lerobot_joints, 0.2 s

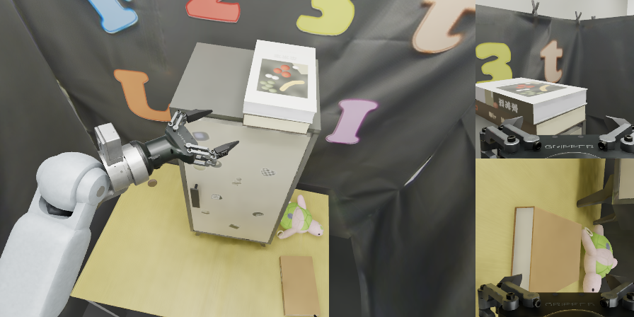R joints 42 -41 -132 119 -52 3 14, 299 -339 112, 86 28 -43, 41 13 90, 101. L joints 61 66 -47 -71 -152 35 38, 472 100 1023, 70 -72 -5, -72 -70 0, 101. Camera 67 33 1452, 60 5 -80, 17 -98 7
{"right_j1.pos": 41.8, "right_j2.pos": -40.5, "right_j3.pos": -131.7, "right_j4.pos": 118.9, "right_j5.pos": -51.5, "right_j6.pos": 3.3, "right_j7.pos": 13.5, "right_grip.pos": 99, "left_j1.pos": 61.1, "left_j2.pos": 65.7, "left_j3.pos": -47.0, "left_j4.pos": -70.6, "left_j5.pos": -152.4, "left_j6.pos": 34.9, "left_j7.pos": 37.6, "left_grip.pos": 99}

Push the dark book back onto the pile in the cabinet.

{"done": true}
